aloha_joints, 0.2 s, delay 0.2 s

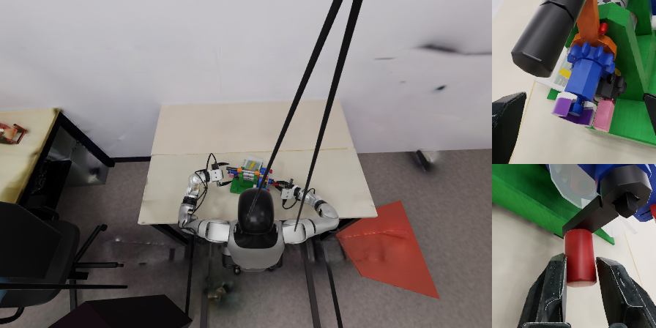R joints -34 -67 61 16 7 -43 3, 300 -122 50, 51 78 -36, 69 -12 71, 20. L joints -26 56 -6 2 -22 -6 -65, 319 129 143, 39 -83 -40, -87 -18 -46, 81. Camera -179 24 1119, 49 2 -87, 1 -100 -1
[-0.450, 0.980, -0.096, 0.042, -0.378, -0.105, -1.127, 0.99, -0.592, -1.166, 1.059, 0.284, 0.120, -0.754, 0.055, 0.25]

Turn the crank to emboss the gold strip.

[-0.450, 0.980, -0.096, 0.042, -0.378, -0.105, -1.127, 1.00, -0.543, -1.196, 1.065, 0.191, 0.091, -0.715, 0.001, 0.00]
